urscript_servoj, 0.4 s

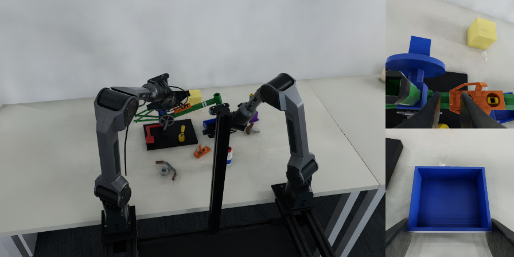R joints 34 113 -44 45 -19 -26, 377 -109 28, 65 14 -74, 20 -98 -1, 72. L joints -37 98 -63 33 22 -70, 393 78 173, 65 -19 -74, 4 -96 28, 18. Camera -688 184 1000, 74 -13 -66, -16 -99 2
servoj([0.5955, 1.9658, -0.7756, 0.7900, -0.3359, -0.4486]) # right
rq_move(71) # right
servoj([-0.6380, 1.7034, -1.1079, 0.5825, 0.3906, -1.2222]) # left
rq_move(208) # left

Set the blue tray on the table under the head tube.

servoj([0.5902, 1.9886, -0.7953, 0.7584, -0.3350, -0.4290]) # right
rq_move(176) # right
rq_move(205) # left
